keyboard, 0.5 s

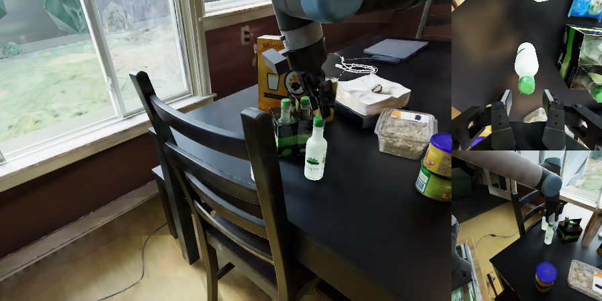R 191 286 610, 31 95 5, -17 1 99, 42. Camera 482, -4 53 84, 100 8 0

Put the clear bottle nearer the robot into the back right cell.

> f28 x40
